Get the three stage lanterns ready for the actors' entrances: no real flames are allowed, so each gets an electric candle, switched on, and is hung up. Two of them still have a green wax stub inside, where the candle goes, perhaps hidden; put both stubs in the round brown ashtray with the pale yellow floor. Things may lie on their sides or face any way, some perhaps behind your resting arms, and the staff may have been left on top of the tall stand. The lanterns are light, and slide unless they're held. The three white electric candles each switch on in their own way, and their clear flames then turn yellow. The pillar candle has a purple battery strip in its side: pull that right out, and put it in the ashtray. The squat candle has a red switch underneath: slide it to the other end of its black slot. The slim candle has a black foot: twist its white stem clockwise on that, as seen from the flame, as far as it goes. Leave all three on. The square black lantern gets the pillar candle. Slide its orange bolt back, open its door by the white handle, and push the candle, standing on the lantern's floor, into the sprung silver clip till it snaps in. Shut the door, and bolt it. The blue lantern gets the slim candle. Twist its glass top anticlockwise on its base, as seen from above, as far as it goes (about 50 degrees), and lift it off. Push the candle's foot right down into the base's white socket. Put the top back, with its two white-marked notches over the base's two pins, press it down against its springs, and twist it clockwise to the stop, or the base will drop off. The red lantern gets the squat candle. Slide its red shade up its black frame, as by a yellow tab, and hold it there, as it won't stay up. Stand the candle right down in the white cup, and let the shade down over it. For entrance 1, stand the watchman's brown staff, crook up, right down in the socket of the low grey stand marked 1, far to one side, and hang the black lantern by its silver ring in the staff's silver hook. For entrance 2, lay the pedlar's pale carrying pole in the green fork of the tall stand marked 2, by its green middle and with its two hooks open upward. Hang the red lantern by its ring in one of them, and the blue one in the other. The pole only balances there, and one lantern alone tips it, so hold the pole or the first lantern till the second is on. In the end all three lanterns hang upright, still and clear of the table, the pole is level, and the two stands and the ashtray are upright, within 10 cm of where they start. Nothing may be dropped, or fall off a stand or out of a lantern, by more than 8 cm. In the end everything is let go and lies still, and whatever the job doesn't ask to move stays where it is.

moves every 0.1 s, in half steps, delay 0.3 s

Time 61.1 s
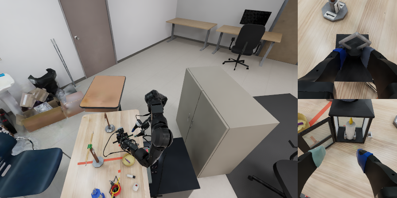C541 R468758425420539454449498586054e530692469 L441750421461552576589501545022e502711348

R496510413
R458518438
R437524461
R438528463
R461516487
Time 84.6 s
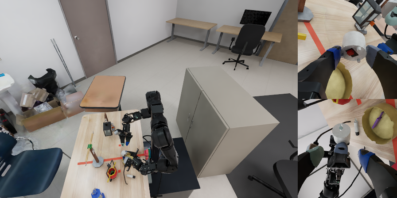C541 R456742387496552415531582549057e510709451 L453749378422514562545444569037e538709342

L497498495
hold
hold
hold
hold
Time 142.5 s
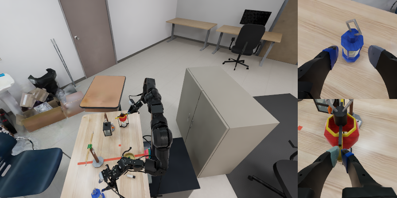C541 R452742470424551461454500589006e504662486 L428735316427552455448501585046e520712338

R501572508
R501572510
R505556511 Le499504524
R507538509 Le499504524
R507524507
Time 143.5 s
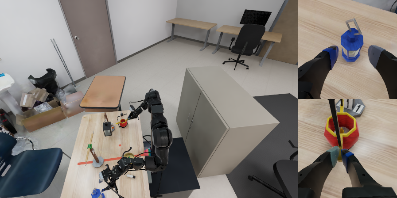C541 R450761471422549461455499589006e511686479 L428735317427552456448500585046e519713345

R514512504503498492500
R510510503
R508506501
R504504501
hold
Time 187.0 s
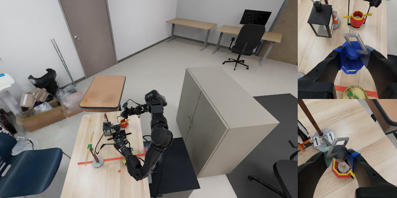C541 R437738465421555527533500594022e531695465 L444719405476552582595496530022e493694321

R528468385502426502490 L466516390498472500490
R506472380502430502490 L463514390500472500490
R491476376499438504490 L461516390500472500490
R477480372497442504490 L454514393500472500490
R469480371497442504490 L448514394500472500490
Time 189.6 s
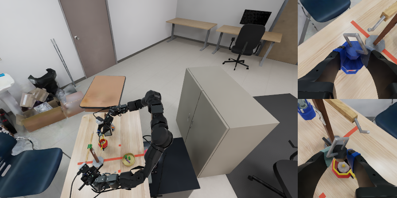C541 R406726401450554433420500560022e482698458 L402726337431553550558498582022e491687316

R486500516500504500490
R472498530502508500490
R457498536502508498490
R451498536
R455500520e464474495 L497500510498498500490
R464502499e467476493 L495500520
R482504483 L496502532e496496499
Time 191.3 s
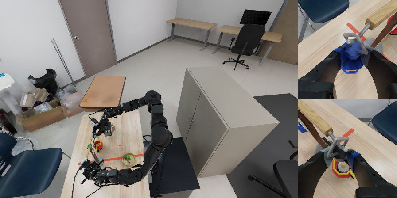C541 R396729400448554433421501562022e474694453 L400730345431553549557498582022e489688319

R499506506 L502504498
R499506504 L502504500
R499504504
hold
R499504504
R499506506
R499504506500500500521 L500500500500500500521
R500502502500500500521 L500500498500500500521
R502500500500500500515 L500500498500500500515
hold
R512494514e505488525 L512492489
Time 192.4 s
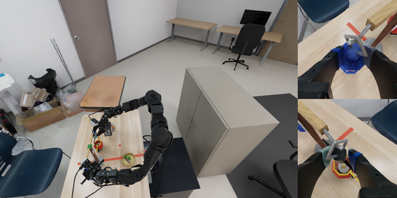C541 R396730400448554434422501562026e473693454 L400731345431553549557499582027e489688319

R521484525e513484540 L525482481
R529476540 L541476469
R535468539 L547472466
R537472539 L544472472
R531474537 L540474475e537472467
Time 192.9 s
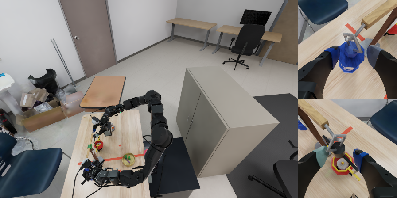C541 R398727404447554434422500562041e475691459 L403727344431552550557498582042e492687316

R520486519 L524488487e521480481
R509498507 L509502495
R504504499
R504504499
R504504499
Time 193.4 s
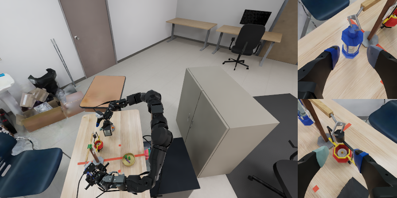C541 R403721412447554435422499562041e481688468 L412722337431553549557498582042e501682308

R504504499
hold
hold
hold
hold
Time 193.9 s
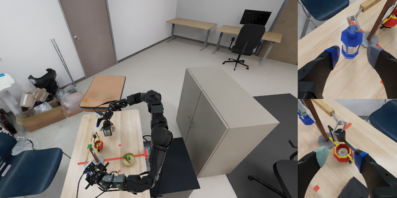C541 R404722412447554434422500562041e481688468 L412722337431553549557498582042e501682308

hold
hold
hold
hold
hold
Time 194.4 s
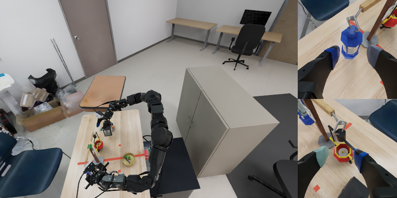C541 R404722412447554434422500562041e481688468 L412722337431553549557498582042e501682308

hold
hold
hold
hold
hold
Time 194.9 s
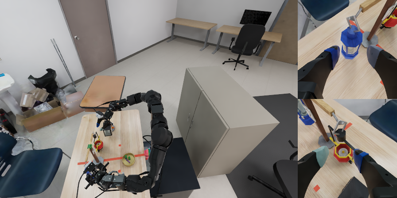C541 R404722412447554434422500562041e481688468 L412722337431553549557498582042e501682308

done
